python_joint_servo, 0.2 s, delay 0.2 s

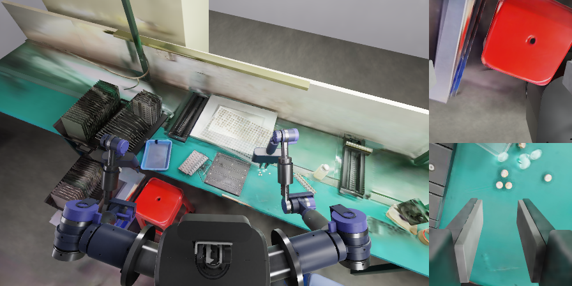R joints 132 -87 -83 -90 0 131 8, 479 -279 115, 1 1 -100, 0 -100 -1, 23. L joints 57 81 -92 -110 -13 140 -18, 419 472 136, 2 -1 -100, -3 -100 1, 90. Camera -119 6 1272, 54 0 -84, 3 -100 2
right.servo_j([2.311, -1.510, -1.451, -1.567, 0.007, 2.292, 0.144])
right.gripper.move(0.023)
left.servo_j([0.999, 1.422, -1.606, -1.912, -0.232, 2.447, -0.320])
left.gripper.move(0.090)

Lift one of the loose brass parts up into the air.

right.servo_j([2.292, -1.530, -1.463, -1.517, -0.006, 2.230, 0.164])
right.gripper.move(0.020)
left.servo_j([1.007, 1.425, -1.604, -1.917, -0.229, 2.445, -0.322])
